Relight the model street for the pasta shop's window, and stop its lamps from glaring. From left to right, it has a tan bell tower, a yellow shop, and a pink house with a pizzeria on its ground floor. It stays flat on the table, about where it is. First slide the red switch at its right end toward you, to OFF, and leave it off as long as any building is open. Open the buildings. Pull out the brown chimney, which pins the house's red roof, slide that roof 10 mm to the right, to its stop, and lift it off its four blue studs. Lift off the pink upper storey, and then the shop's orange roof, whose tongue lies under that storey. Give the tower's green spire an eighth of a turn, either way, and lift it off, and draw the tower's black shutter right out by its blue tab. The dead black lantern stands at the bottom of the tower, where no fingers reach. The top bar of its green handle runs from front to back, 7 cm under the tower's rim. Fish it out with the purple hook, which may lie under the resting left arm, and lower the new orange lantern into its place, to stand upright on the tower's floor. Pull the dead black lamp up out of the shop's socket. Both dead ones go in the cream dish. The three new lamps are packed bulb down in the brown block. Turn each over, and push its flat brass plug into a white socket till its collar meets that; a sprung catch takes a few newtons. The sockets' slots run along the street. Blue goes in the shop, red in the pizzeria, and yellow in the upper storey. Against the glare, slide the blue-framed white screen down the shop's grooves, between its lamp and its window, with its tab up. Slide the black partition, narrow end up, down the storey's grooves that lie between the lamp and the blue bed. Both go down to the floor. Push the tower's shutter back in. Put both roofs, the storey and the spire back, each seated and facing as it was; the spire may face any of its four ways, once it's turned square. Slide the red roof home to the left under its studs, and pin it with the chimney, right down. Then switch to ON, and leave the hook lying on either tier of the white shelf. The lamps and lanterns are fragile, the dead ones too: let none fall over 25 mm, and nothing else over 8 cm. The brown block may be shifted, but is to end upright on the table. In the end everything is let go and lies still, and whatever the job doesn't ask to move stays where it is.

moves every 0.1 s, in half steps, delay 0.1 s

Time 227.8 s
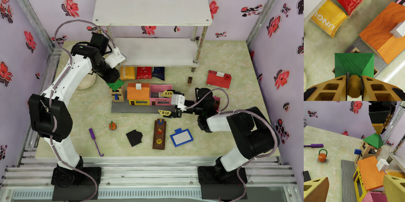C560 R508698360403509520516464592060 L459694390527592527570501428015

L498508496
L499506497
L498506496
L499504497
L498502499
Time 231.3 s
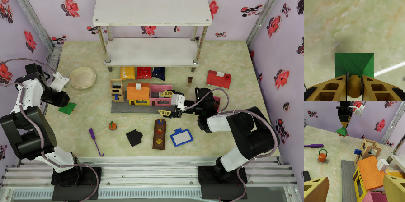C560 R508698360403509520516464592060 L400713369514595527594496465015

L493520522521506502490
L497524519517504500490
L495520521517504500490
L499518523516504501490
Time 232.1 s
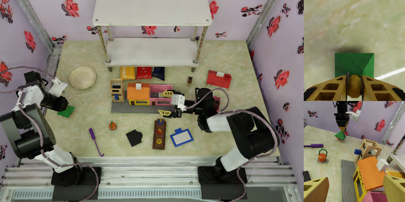C560 R508698360403509520516464592060 L397721369512595530594499466015

L508516517513504499490
L508510517513504499490
L506502519511504498490
L508502517511504498490
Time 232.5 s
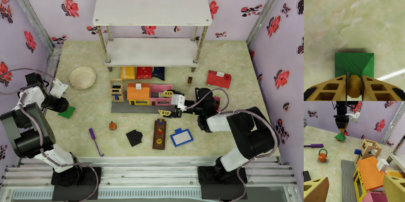C560 R508698360403509520516464592060 L397723369512594531594499466015

L507500514509504497490
L507500514509504497490
L508502513508504498490
L507500512508504498490
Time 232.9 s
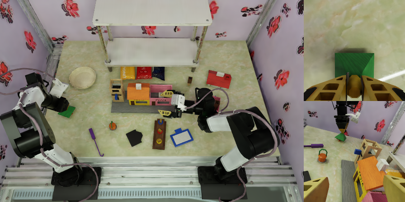C560 R508698360403509520516464592060 L397724370512594532594499465015

L507500507506504499490
L505500503
L504500501
L504500498
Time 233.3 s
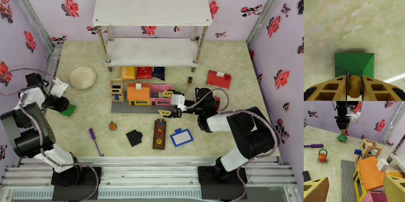C560 R508698360403509520516464592060 L397724371513593535593500464015

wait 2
L501500498500500500531
L501500498500500500531
L501500498500500500525
L499494502
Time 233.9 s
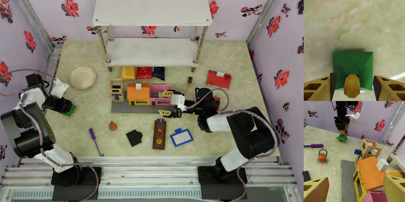C560 R508698360403509520516464592060 L397724371514593534593499464044

L498494503
L498494503
L498494503
L498468499
L497442493
L512414486502498504493
L528390480504494508493
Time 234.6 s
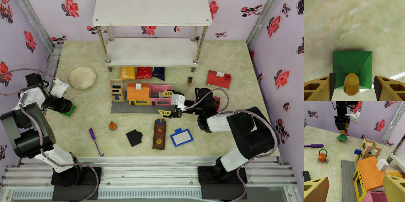C560 R508698360403509520516464592060 L397722371514593535593500464044

L554404471505490511500
L571428463504484512500
L572454462501478513500
L570480461502472508500
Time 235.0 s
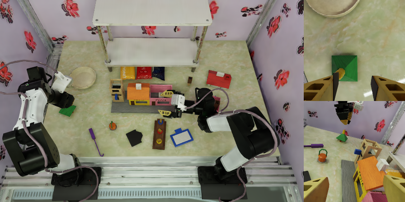C560 R508698360403509520516464592060 L405708370510590542592507462039

L567494468505468506500
L565496476509466504500
L562492494521464502500
L559486509529462500500
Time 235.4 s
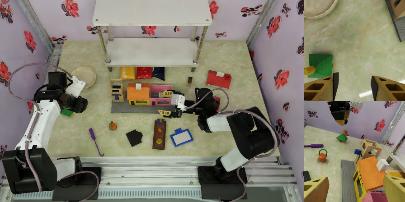C560 R508698360403509520516464592060 L420706364507590544594509466039

L559486516533462498500
L560486522536460498500
L560486526538460494500
L557486529540460491500
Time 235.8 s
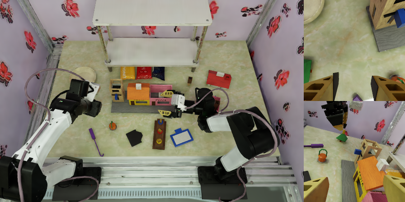C560 R508698360403509520516464592060 L437707362505585553596511474039

L555492537542460488500
L556500543543460483500
L556508545540462481500
L549516555538466480500
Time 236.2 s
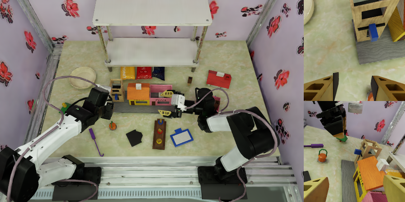C560 R508698360403509520516464592060 L449710363504578563598509483039

L543514561536470479500
L533506561535472480500
L522498563530476484500
L511490563525480488500
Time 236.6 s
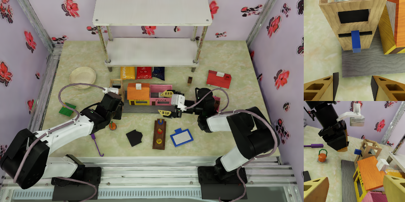C560 R508698360403509520516464592060 L457717368504572569599504491039

L501490556522484493500
L496486545519486494500
L491482545518486495500
L491484542515486496500
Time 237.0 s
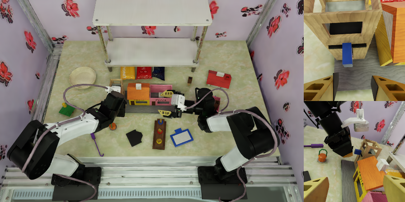C560 R508698360403509520516464592060 L459719372505569572600501493039

L489490541513488499500
L492490540513488499500
L492486543514490497500
L495482543514490497500
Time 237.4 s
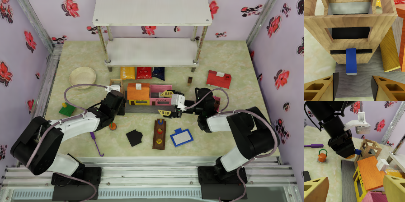C560 R508698360403509520516464592060 L458721375503569573600501495039

L496478538514492497500
L499476533514494497500
L502472533514494497500
L500474532512494496500
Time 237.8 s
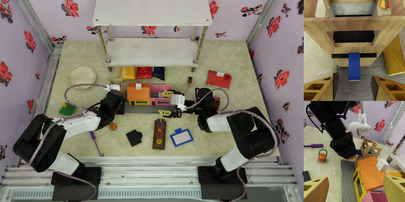C560 R508698360403509520516464592060 L458722376503568573600501496039

L500474529511492498500
L500474529511492498500
L500476524511494498500
L496484517508494498500
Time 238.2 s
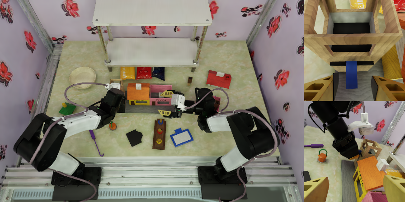C560 R508698360403509520516464592060 L458721378503567574600500496039

L492494509506494502500
L492498504503496502500
L494500501
hold
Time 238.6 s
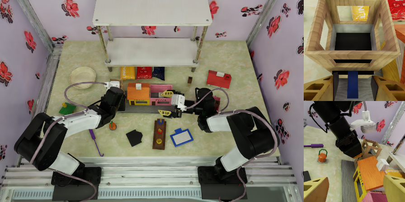C560 R508698360403509520516464592060 L458719380502564577600499498039

hold
hold
hold
L499502497499500502462
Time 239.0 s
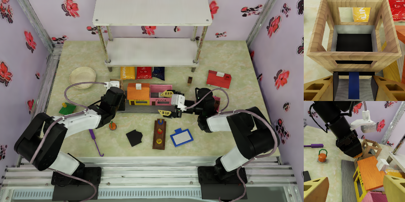C560 R508698360403509520516464592060 L458718380501564577600500499039

L499502497499500502462
L499502497497500501484
L499502497497500501492
L499502497497500501492
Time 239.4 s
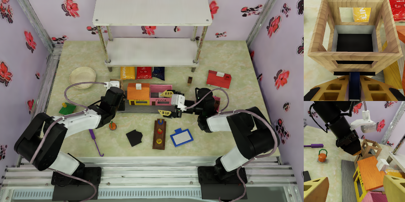C560 R508698360403509520516464592060 L458718380501564577600500499010

L499502497498500499492
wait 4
L502502479
L503502463
L503502463
L498502453
L498502453
L499502451
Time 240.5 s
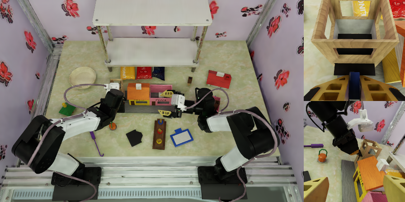C560 R508698360403509520516464592060 L458718378501564577600500499010

L500502461
L499502466
L498502467
L498502464
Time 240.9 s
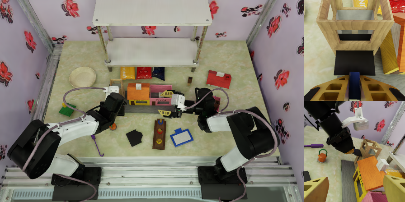C560 R508698360403509520516464592060 L458718373501564577600500499010

L498502464
L499502466
L500502468
L498502474
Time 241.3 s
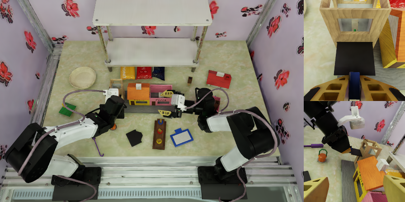C560 R508698360403509520516464592060 L458718370501564577600500499010

L499502480
L500502483
L500502483
L500502483
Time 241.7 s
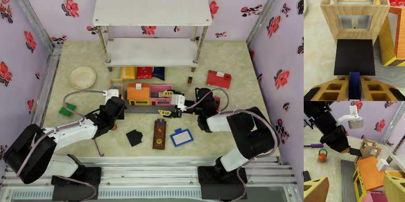C560 R508698360403509520516464592060 L458718369501564577600500499010

L499502487
L498502492
hold
hold
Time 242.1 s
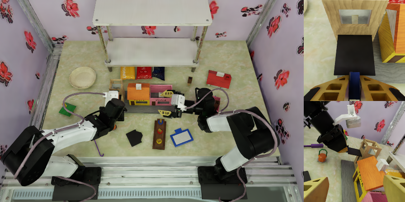C560 R508698360403509520516464592060 L458718367501564577600500499010

hold
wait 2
L500500500500500500529
L499500502500500500529
L499500502502502501522
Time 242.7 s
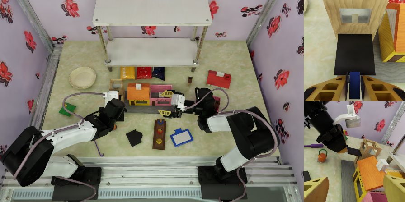C560 R508698360403509520516464592060 L458718367501564577600499499026

hold
hold
hold
L502498504
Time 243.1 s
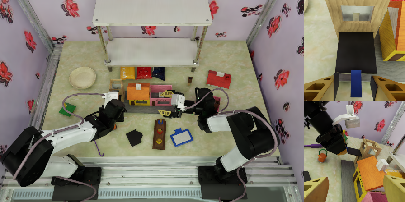C560 R508698360403509520516464592060 L457719367501564577600500499038

L502478487
L501458470500502500500
L491460443489496498508
L477474424475490498508
L473492436474486499500
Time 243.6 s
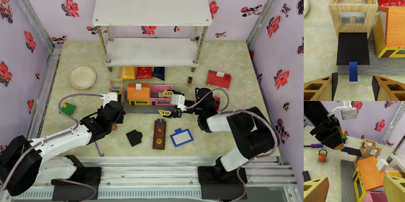C560 R508698360403509521516464592060 L458714363504563577600498497041

L465506438465482498500
L460516434456480497500
L456518436451478493500
L458516440449478490500
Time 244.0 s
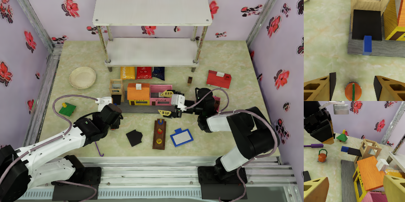C560 R508698360403509521516464592060 L453714353499574567600497504045

L454518450447478488500
L459518453446478487500
L464516461444480486500
L467516463444482486500
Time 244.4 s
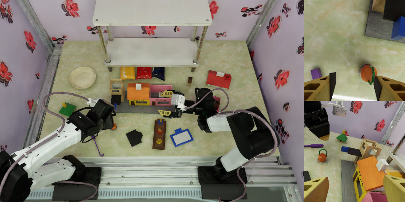C560 R508698360403509521516464592060 L445716348496587549598494518045

L469520464441484487500
L470522463441488487500
L473518465442490485500
L476516464444490486500
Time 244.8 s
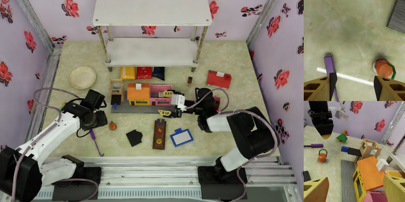C560 R508698360403509521516464592060 L438719346497596528595494532045

L488508468457496488500
L491506467460498487500
L490504469460496487500
L486504474462494489500
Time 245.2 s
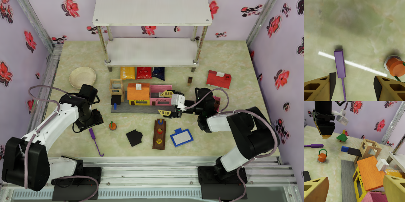C560 R508698360403509521516464592060 L434721344500599511592496538045

L492502476466496489500
L495500472468498490500
L495498472468496490500
L492500473468494490500
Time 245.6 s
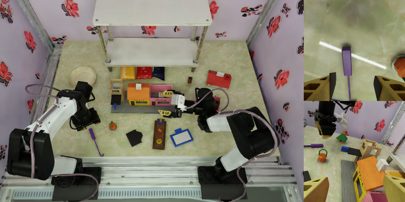C560 R508698360403509521516464592060 L431722343502600501591498542045

L492500473466494489500
L496498473471496490500
L502496475477498491500
L507494476480500494500
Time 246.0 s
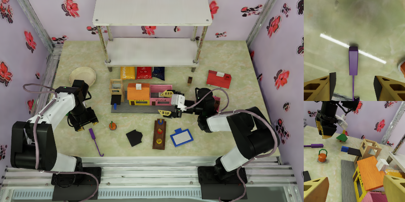C560 R508698360403509521516464592060 L429723343504600493589500545045

L509492477483500493500
L507492478483500493500
L507492478483500493500
L505494482485498494500
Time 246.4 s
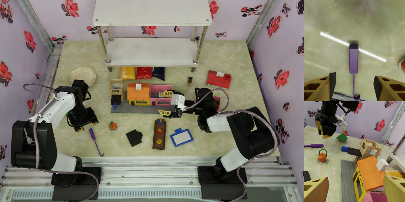C560 R508698360403509521516464592060 L429723342505599491590499544045

L502498482488498497500
L501498484491498499500
L500498490
hold
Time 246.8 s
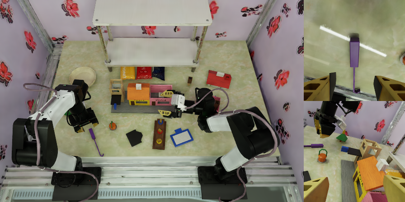C560 R508698360403509521516464592060 L430723340507599486589500545045

hold
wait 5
L502518501
L506534499502502501500
L507550497
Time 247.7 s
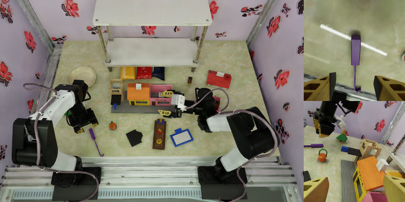C560 R508698360403509521516464592060 L430723340507598484589501545045

L508560496
L506548499
L507542504
L508540506507502500500
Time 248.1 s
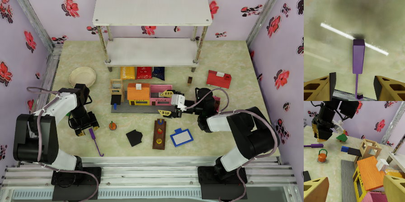C560 R508698360403509521516464592060 L430728338507598482589502545045

L506542502
L507534500
L506530502
L507530500
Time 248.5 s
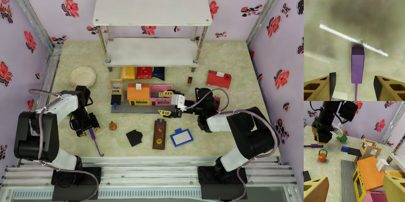C560 R508698360403509521516464592060 L430732339507598483589501545045

L507534497
L508534496
L507532497
L507526497
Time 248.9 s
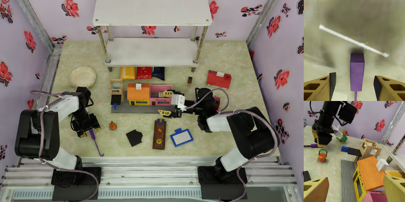C560 R508698360403509521516464592060 L430734339507598484589501545045

L507520497
L508516496
L506516495
L506516495
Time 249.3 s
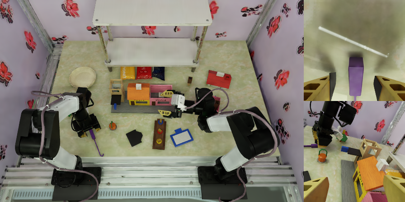C560 R508698360403509521516464592060 L430736340507599485589500545045

L507516493
L506512495
L503506499
hold
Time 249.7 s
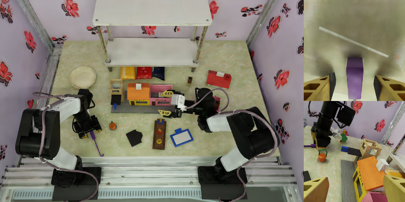C560 R508698360403509521516464592060 L431737339507599485590500544045

hold
hold
hold
hold
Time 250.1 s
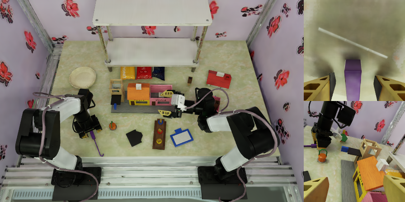C560 R508698360403509521516464592060 L431737339507599486590500544045

L499500497497500501460
L499500497497500501460
L499500497498500499476
L499498497500500500487
